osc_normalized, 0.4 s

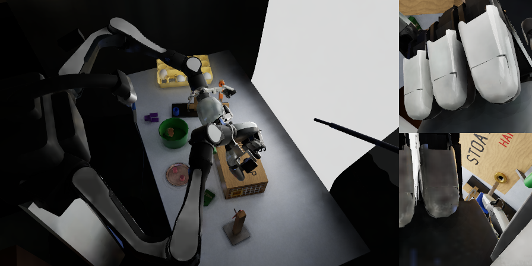R 446 -190 224, 1 -42 -91, -81 -53 24, 95, tips 28 134 69, 31 10 79, 22 72 5, 35 72 -11, 51 70 -24. L 449 30 162, 1 -2 -100, -20 -98 1, 11, tips 38 -90 69, 36 -51 70, 19 -71 12, 34 -70 -2, 41 -78 -26. Camera 122 -570 1023, 22 56 -80, 93 -37 0

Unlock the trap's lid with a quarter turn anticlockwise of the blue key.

[0.000, 0.000, 0.000, 0.000, 0.000, 0.000, -1.00, 0.000, 0.000, 0.000, 0.000, 0.000, 0.000, 0.000, 0.000, 0.000, 0.000, 0.000, 0.000, 0.000, 0.000, 0.000, -0.002, -0.006, -0.039, 0.015, 0.007, -0.005, 1.00, 0.000, 0.000, 0.000, 0.000, 0.000, 0.000, 0.000, 0.000, 0.000, 0.000, 0.000, 0.000, 0.000, 0.000, 0.000]
